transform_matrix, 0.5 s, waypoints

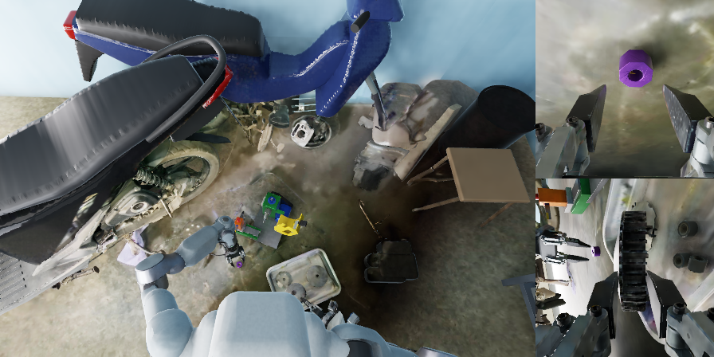R 165 -177 95, 59 66 -47, -24 -42 -88, 24. L 329 131 38, -34 -16 -93, 43 -90 0, 46. Camera 58 -6 1557, 44 0 -90, 2 -100 1
right matrix: 0.774 -0.238 0.587 0.165 -0.627 -0.417 0.658 -0.177 0.088 -0.877 -0.472 0.095; gripper: 0.024
left matrix: 0.838 0.428 -0.339 0.329 0.398 -0.904 -0.158 0.131 -0.374 -0.003 -0.927 0.038; gripper: 0.046

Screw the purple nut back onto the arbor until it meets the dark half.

right matrix: 0.774 -0.238 0.586 0.165 -0.627 -0.418 0.658 -0.177 0.089 -0.877 -0.473 0.094; gripper: 0.004
left matrix: 0.845 0.412 -0.341 0.330 0.383 -0.911 -0.152 0.131 -0.374 -0.002 -0.928 0.016; gripper: 0.048
